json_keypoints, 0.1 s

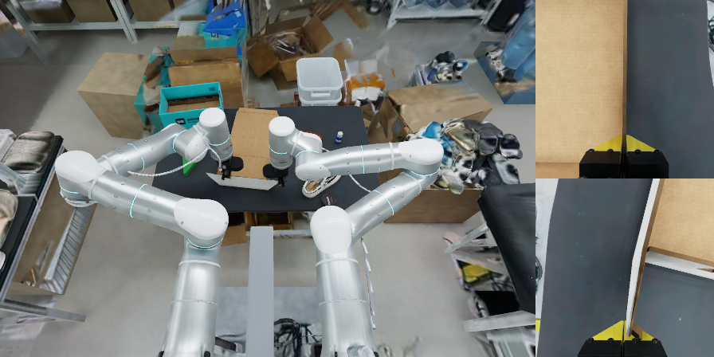R 601 -57 70, 0 0 -100, 99 11 0, 0. L 630 206 89, -1 0 -100, -99 13 1, 2. Camera -117 -18 1266, 53 2 -85, 0 -100 -2
{"right": {"points": [601.6, -57.3, 190.1, 591.1, -58.4, 70.1, 611.0, -56.2, 70.0]}, "left": {"points": [631.3, 206.3, 208.7, 619.3, 207.8, 88.8, 641.5, 204.9, 88.6]}}

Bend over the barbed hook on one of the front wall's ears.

{"right": {"points": [605.0, -54.3, 192.2, 595.9, -55.6, 72.1, 615.7, -53.0, 72.3]}, "left": {"points": [631.4, 206.2, 208.7, 620.4, 207.6, 88.8, 640.2, 205.0, 88.6]}}
